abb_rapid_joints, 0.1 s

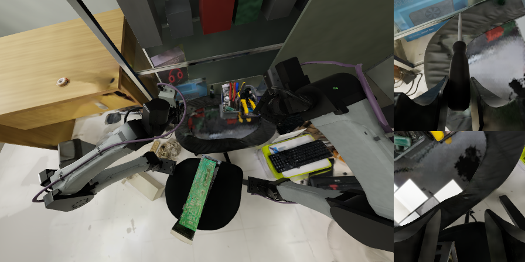R joints 33 86 94 -76 23 51, 279 -176 229, 50 -13 -86, -35 -93 -6, 51. L joints -38 51 46 -28 -29 -16, 264 201 199, 88 -6 -48, -8 -100 -2, 23. Camera 18 10 657, 32 16 -93, 20 -98 -10
T_ROB_R: MoveAbsJ [33.1,86.3,93.7,-75.6,22.7,50.6], vmax, fine, tool0;
T_ROB_R: g_MoveTo 51.3;
T_ROB_L: MoveAbsJ [-37.7,51.3,46.4,-28.0,-29.1,-16.3], vmax, fine, tool0;
T_ROB_L: g_MoveTo 23.4;

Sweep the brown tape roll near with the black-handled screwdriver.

T_ROB_R: g_MoveTo 52.2;
T_ROB_L: MoveAbsJ [-38.6,54.7,40.0,-14.4,-26.3,-12.9], vmax, fine, tool0;
T_ROB_L: g_MoveTo 0.0;
